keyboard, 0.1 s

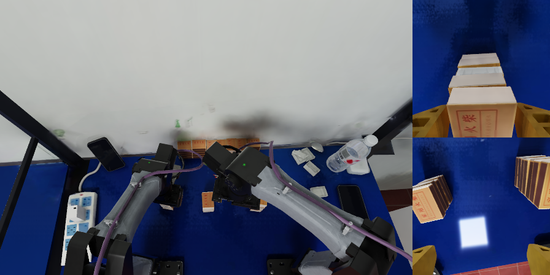R 79 687 168, 1 100 -1, 98 -1 -19, 73. L -132 785 192, 0 100 -2, 98 0 -19, 48. Camera 846, 0 88 47, 100 1 0

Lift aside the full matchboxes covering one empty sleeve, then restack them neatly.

R> x1 L> x8
